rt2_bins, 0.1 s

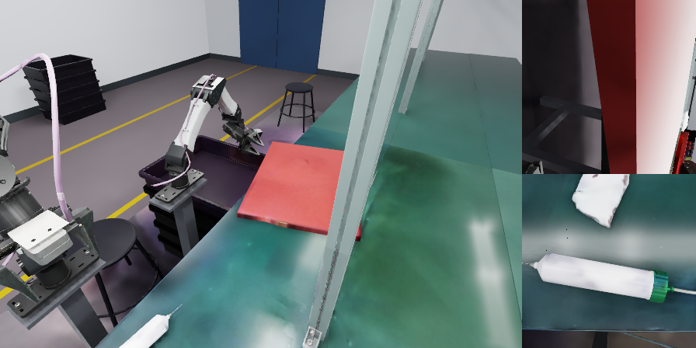R 276 -271 304, 46 1 -89, 1 -100 -1, 90. L 112 630 22, 93 -2 -38, 38 2 93, 51. Camera 673 -362 678, -40 72 -57, 87 49 1

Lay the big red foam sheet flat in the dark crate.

0 128 128 128 128 128 128 0 128 128 126 127 125 127 108
